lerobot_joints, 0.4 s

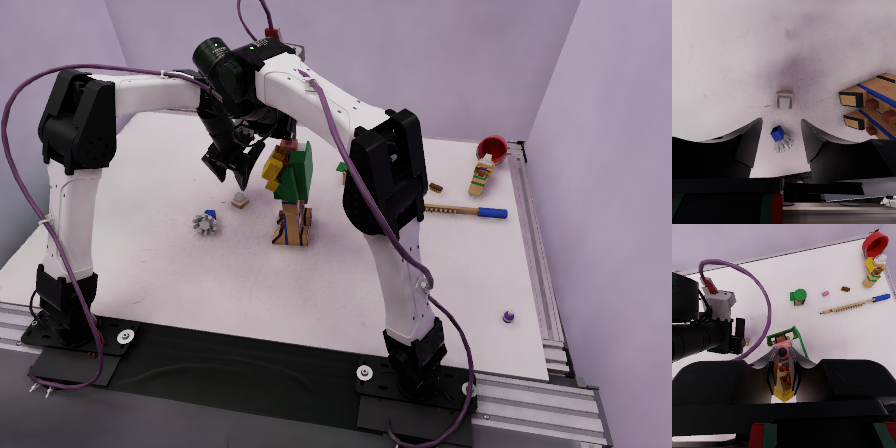R joints 55 110 116 -68 49 54, 336 -21 267, 80 -17 -57, -21 -98 0, 18. L joints -24 119 98 -53 0 -1, 400 137 76, 27 -12 -96, -38 -92 0, 61. Camera -346 -219 727, 70 11 -71, 15 -99 0
{"right_j1.pos": 55.5, "right_j2.pos": 109.5, "right_j3.pos": 116.2, "right_j4.pos": -68.2, "right_j5.pos": 49.1, "right_j6.pos": 53.9, "right_grip.pos": 19, "left_j1.pos": -23.8, "left_j2.pos": 119.1, "left_j3.pos": 98.4, "left_j4.pos": -52.6, "left_j5.pos": 0.2, "left_j6.pos": -0.8, "left_grip.pos": 66}

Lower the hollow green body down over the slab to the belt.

{"right_j1.pos": 55.6, "right_j2.pos": 108.5, "right_j3.pos": 114.0, "right_j4.pos": -67.3, "right_j5.pos": 51.4, "right_j6.pos": 53.8, "right_grip.pos": 4, "left_j1.pos": -24.0, "left_j2.pos": 120.6, "left_j3.pos": 98.8, "left_j4.pos": -53.8, "left_j5.pos": 0.4, "left_j6.pos": -0.4, "left_grip.pos": 66}
